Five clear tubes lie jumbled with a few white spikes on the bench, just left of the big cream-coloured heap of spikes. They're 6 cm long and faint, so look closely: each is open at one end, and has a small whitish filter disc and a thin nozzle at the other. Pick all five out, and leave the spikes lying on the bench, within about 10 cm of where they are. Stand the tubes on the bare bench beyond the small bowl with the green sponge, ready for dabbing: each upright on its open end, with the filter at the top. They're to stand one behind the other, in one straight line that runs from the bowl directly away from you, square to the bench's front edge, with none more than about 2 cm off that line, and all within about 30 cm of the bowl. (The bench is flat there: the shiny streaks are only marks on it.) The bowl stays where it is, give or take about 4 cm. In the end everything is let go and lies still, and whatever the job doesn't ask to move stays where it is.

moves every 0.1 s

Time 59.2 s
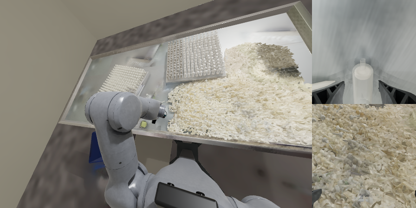C562 R623632252467559574592501540082e594585148 L438681294461592510476500403031e457546267

L510503497501501507477
L505502500500501501477
L500500501501500500489
L500500500500500500492
L499500499500500500492
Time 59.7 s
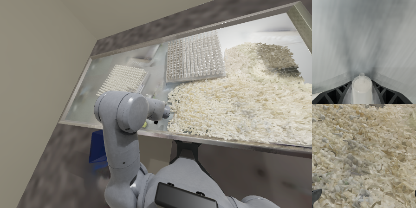C562 R623632252467559574592501540082e594585148 L440682294458590511475500403018e462548267

L500500500500500500492
L500497499
L500494500
L500487500
L500482500
